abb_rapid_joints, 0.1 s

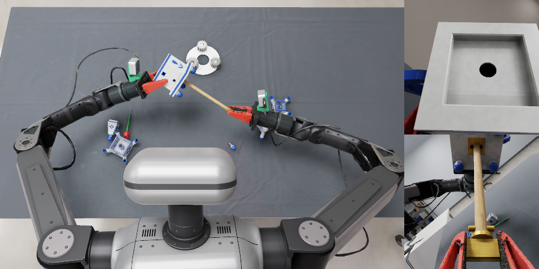R joints 7 123 -71 116 -31 -107, 409 -138 204, 26 96 9, 77 -15 -62, 24. L joints -13 147 -100 60 -51 -82, 500 68 268, 13 -92 37, -77 14 63, 70. Camera 30 -19 1142, 31 -2 -95, -3 -100 1
T_ROB_R: MoveAbsJ [7.1,123.5,-71.4,115.5,-31.1,-107.3], vmax, fine, tool0;
T_ROB_R: g_MoveTo 23.7;
T_ROB_L: MoveAbsJ [-13.3,146.6,-99.8,60.0,-51.5,-81.8], vmax, fine, tool0;
T_ROB_L: g_MoveTo 69.9;

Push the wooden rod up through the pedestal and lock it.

T_ROB_R: MoveAbsJ [8.2,125.1,-71.2,116.6,-29.2,-107.5], vmax, fine, tool0;
T_ROB_R: g_MoveTo 0.0;
T_ROB_L: g_MoveTo 28.2;
